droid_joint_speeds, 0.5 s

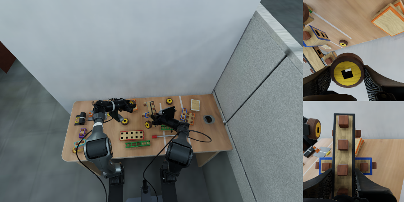R joints -23 82 -31 84 57 -100, 309 -79 143, 61 67 -42, 51 -75 -43, 31. L joints 8 89 -61 -60 59 -102, 369 62 193, 46 -66 -59, 68 69 -25, 51. Camera -173 -37 1026, 56 -3 -83, -4 -100 0

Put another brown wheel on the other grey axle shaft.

[0.00, 0.00, 0.00, 0.00, 0.00, 0.00, 1.00, -0.24, 0.06, 0.00, -0.27, -0.22, -0.15, 0.89]
